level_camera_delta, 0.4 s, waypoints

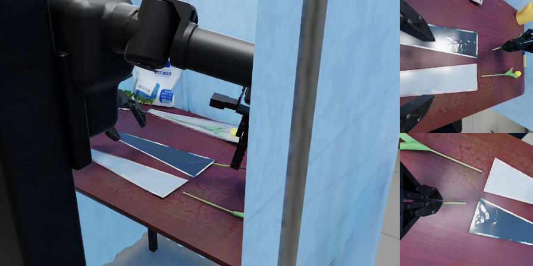R 106 766 1245, -24 97 8, 29 0 96, 4. L -202 740 1354, 51 77 -38, -61 0 -80, 108. Camera 831, 0 47 88, 100 0 0

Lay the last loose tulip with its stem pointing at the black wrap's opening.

R492504508501532500496 L500500500
